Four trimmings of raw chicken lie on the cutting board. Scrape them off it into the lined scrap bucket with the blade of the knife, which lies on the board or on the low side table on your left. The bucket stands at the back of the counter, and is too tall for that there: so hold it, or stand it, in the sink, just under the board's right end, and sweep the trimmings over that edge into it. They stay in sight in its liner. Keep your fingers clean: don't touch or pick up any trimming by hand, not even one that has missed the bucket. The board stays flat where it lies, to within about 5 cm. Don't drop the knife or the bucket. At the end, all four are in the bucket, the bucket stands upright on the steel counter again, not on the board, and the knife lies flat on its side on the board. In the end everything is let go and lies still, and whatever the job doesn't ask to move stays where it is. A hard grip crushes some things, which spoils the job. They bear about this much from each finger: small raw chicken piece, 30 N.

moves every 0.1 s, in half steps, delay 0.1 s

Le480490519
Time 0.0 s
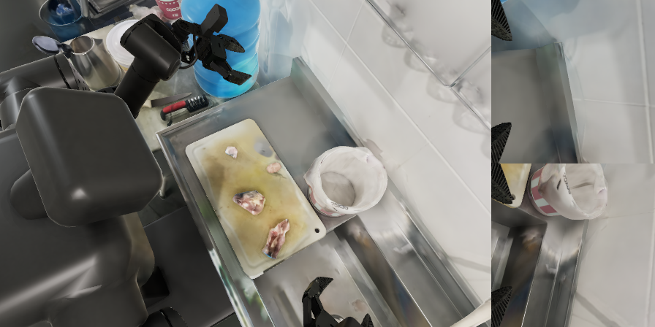C568 R557680249560558556569499428095e447671203 L504682408579559517520500402096e399673352

Le460480539
L492500506e449472548
L492500506e450468547
L493500507
L492502509
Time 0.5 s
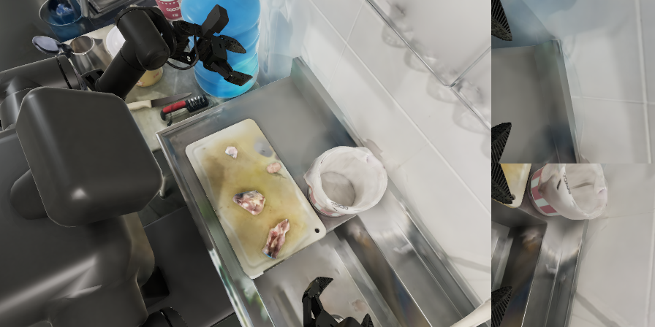C568 R557680249560558556569499428095e447671203 L505682406580558516520499402096e392668359

L492502512
L494500513
L495498512
L496498507
L497500506
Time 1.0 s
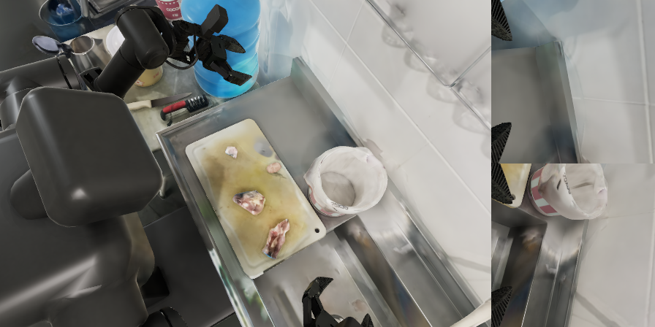C568 R557680249560558556569499428095e447671203 L504682407579559516520500402096e391668360

hold
hold
hold
hold
Re501490472
Re504478445
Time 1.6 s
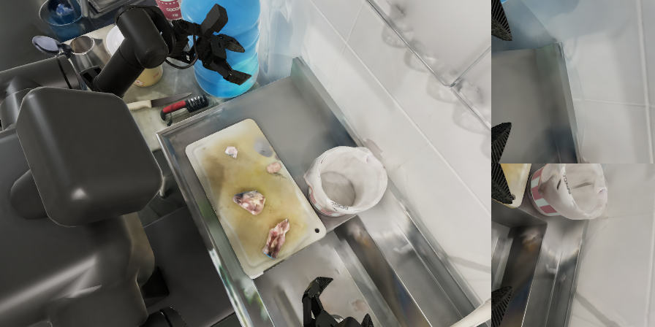C568 R557680250559558556569499428095e447670202 L504682408579559517520500402096e390667361

R500500492e505470429
R500502492e506466427
R501502487
R505504483494504500500
R506502487
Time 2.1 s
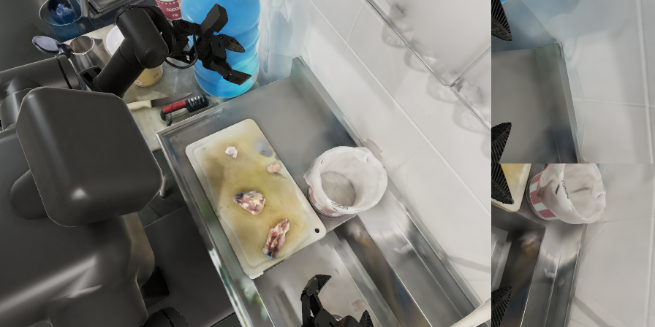C568 R556680250558557557570500428095e447666192 L504682408579559517520500402096e390667361

R505496494
R501498496
hold
hold
hold
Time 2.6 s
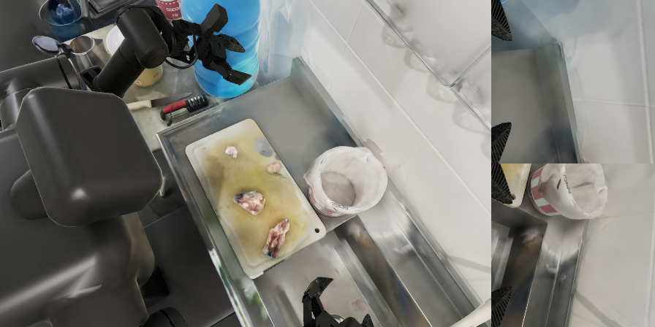C568 R557680249560558556569499427095e448665190 L504682408579559517520500402096e390667361

hold
hold
hold
R502502510499500501500 L471506490499500507500
R505504518497502503500 L442510483497500516500
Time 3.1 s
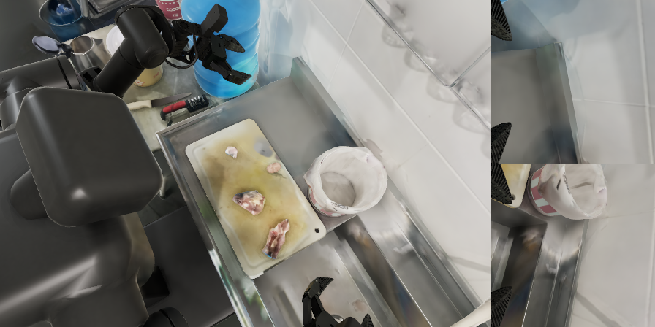C568 R557680249559558555568499427095e449665190 L503683408578560517520500402096e390667361

R510498528497502503500 L431510481497500519495
R510496531497504503500 L432508482497500519495
R510494531497504503500 L431510478497500519493
R510494531499502504500e549510514 L431510481497500519495
R511494529497502503500e550508516 L426512487498498520495
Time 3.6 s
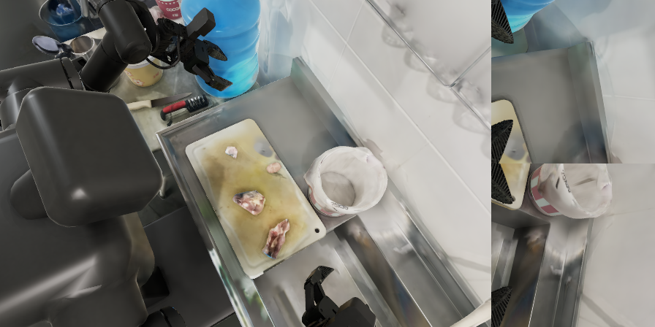C568 R558682254558563551566500425095e457668193 L487686402569571513520499402090e382662364

R513496525497504503500 L417512490497498524500e429424549
R510498531499502504500 L412514491497498524495e434424540
R511502523497504506500 L416516492498498523500e442434526
R518498513495506506495e573470461 L420518487497498521495
R518496516495506506495e572474473 L426518484495500520500
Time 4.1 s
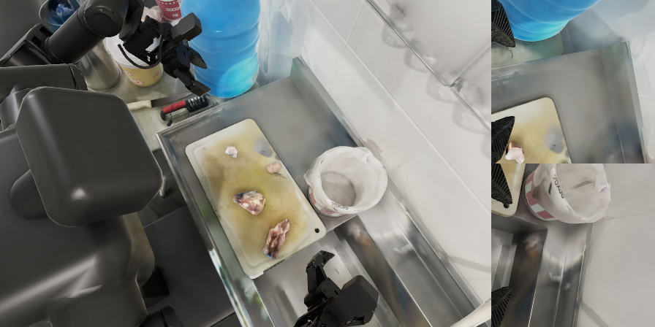C568 R559683261557566549564501424095e468667193 L469689397555583511520500402084e368647373

R518496519495506506495e566480489 L427516486495500520495e459446509
R517498520496506504500 L424516486497500521500e459442509
R514500523496504504500 L424518488497498521495
R510500531499504504500e542492511 L427520488497498521500
R511502529497504506500e541482496 L430520494497500519500e469456496
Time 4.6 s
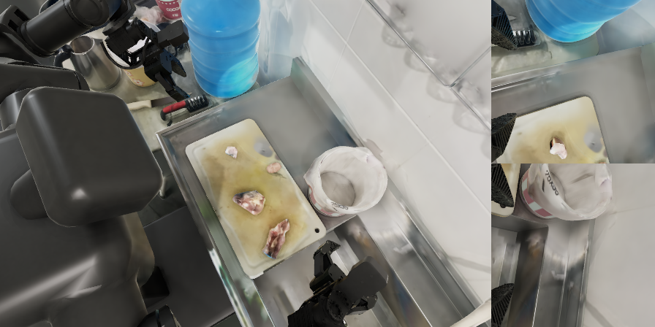C568 R562683266556571543560500420090e481664192 L451692393540591508521500402078e359636374

R508504524497502506500 L430522497495500517500e466454493
R511504523496502504500 L431524502497500516500
R510502525496504504500e542470484 L434524508497502516500
R509502526497504506500e544462475 L438524512498502514500e474466487
R508506518495502506500 L440528516499500513500
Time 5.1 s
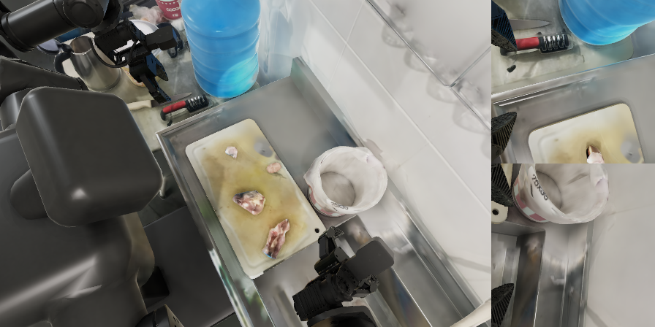C568 R563683272554574539557502418090e490660192 L435698395528596505521499402076e352628372

R510504522495502506500 L439532520498500511500
R511500526496504504500e540476501 L440532524498500511500e477440496
R510500528497504503495e538474499 L441534527498500511500e483432504
R508504521495504503495 L435536533496500513500
R508502524496504504495 L435538533496500513500
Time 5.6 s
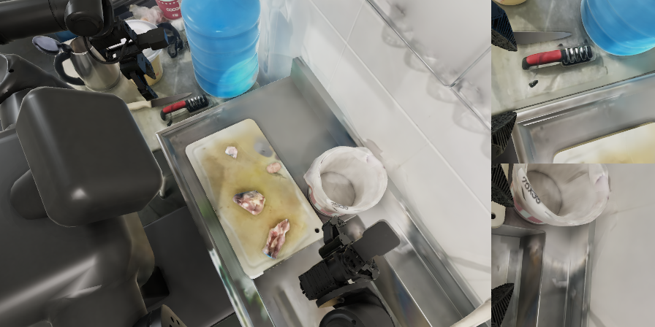C568 R565684278552578534554501416088e500654191 L422705402519598504521500402076e347616371

R510500528497504506500 L441536536498500511500
R509500529497504506500e535482515 L442536534496500510500
R509500529499504504500e534476509 L441536533496500510500
R513500522496502504500 L441536533496498510500
R510502522496502504500 L441536533496498510500
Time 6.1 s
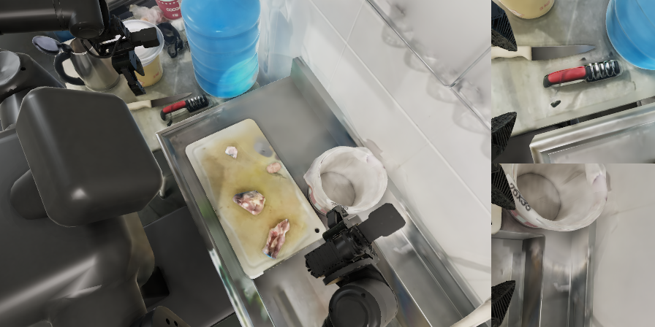C568 R567685283549582530551501414085e507650195 L409713412512599503520500402076e347609372

R511500526497504503500 L441536536498500511500
R507500531497504506500e531478517 L441538536498500511500
R507500531499504507500e536470514 L448540531498500509500
R513498522497504503500 L449542530498498509500
R511500523497504503500 L457548524498498509500
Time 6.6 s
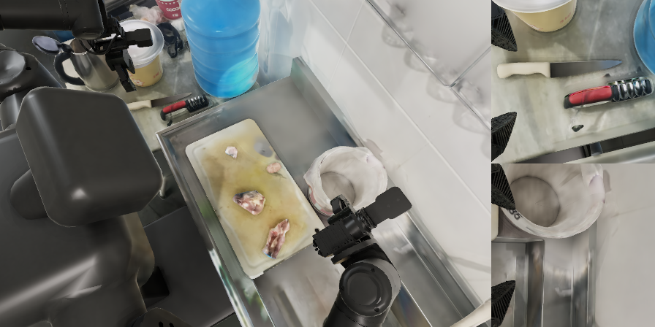C568 R569686289546585526548501412085e513647200 L396722421504600501521500402076e350607376

R507504528499502504500e527480521 L464552522497500506500
R507504528499502504495e526474516 L474560517
R514504518496502502495 L479564514
R515506519 L488568508
R511508523 L490572508
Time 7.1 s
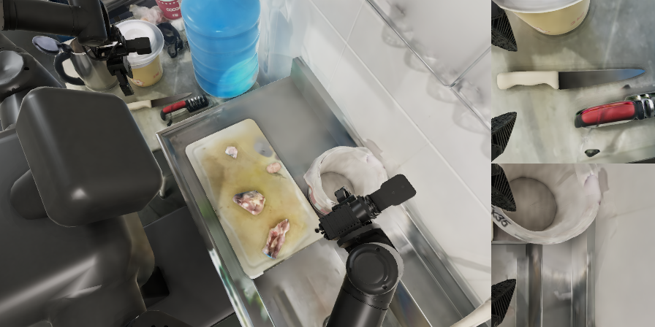C568 R571688294545586523546500411081e518643205 L390736426501600500521500402076e356610382

R508510524e516482509 L493566505
R507510519e517478505 L492556503
R512506508 L495546503
R509502505 L493526502
R505504507 L494520500e516510509
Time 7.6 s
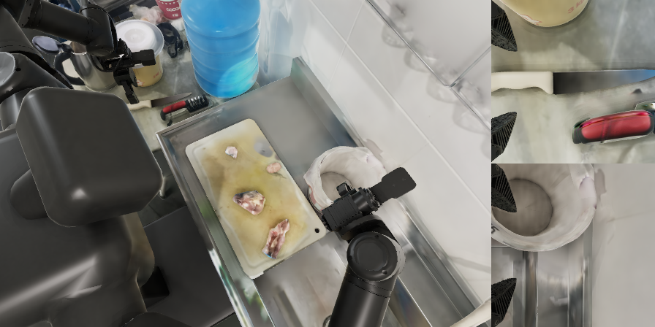C568 R573690298544587523546500411080e521641207 L389750427501600500521500402076e366613389

R503504508e510486501 L500522500e522508512
R503504508e511482499 L501522501
R506500503 L500516503
R504500504 L496514502
R504502504 L499512501
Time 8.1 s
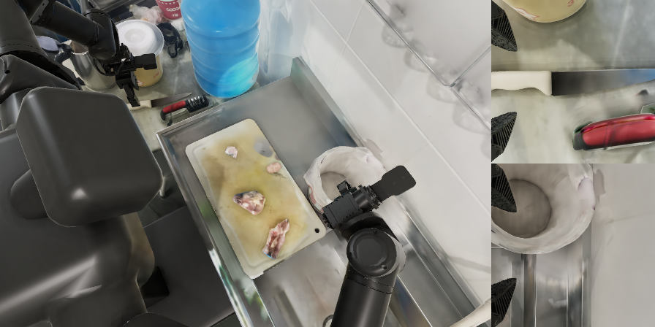C568 R573691299544587523546500411080e522639207 L388755427501600500521500402076e371614392

R503502505 L503510503
R502502507 L507510501
R502502507e508484500 L504512498
R500502506e510482498 L504508498
R504498498 L504504498
